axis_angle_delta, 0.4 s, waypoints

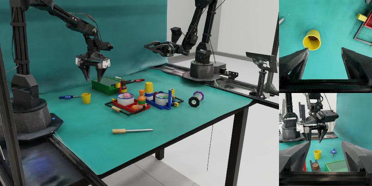R 94 -167 221, 27 94 20, 96 -28 1, 53. L 124 142 114, 0 0 -100, -91 -42 0, 53. Camera -876 703 463, 72 -60 -35, -64 -77 0

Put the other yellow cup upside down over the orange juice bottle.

right position: 0.0 0.0 0.0; rotation: -0.25 -0.25 0.94 0.1; gripper: 5.4
left position: 1.8 3.2 -2.8; rotation: -0.01 0.07 1.00 5.5; gripper: 5.4
